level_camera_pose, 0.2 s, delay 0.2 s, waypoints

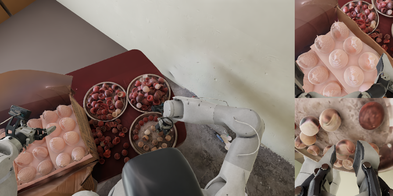R 62 1131 319, -26 95 -18, 93 29 22, 29. L -448 827 278, 24 58 78, 95 2 -30, 126. Camera 1169, -1 91 42, 100 1 0
R516783330474595482593529522029 L388707320524558578595502470126

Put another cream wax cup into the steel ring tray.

R515784329474595482593530522000
